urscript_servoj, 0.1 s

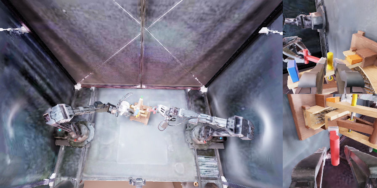R joints -21 -22 41 -5 24 -89, 151 -107 196, 29 66 -70, 18 68 71, 29. L joints 34 0 44 65 -37 -130, 124 37 155, -7 -93 -37, 10 36 -93, 12. Camera -165 3 1142, 42 -1 -91, 1 -100 1
servoj([-0.3639, -0.3753, 0.7104, -0.0867, 0.4116, -1.5620]) # right
rq_move(138) # right
servoj([0.5919, -0.0025, 0.7750, 1.1411, -0.6492, -2.2765]) # left
rq_move(209) # left

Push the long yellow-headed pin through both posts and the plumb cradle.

rq_move(136) # right
servoj([0.5926, -0.0049, 0.7745, 1.1363, -0.6432, -2.2764]) # left
rq_move(168) # left
